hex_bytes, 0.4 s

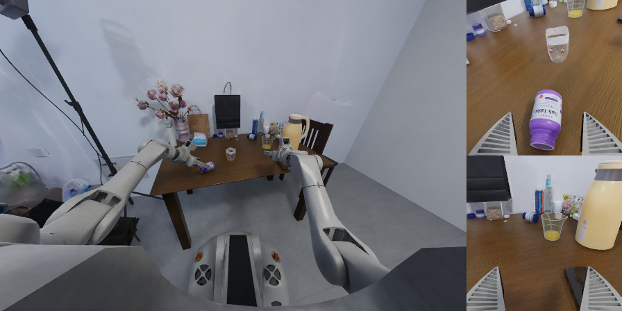R 274 418 761, 3 39 92, 100 -1 -3, 119. L -202 486 732, 40 66 64, 78 13 -62, 95. Base. Camera 575, 0 50 86, 100 0 0

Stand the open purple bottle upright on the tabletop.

8008008008008008000057C68028316DC790932332800800800
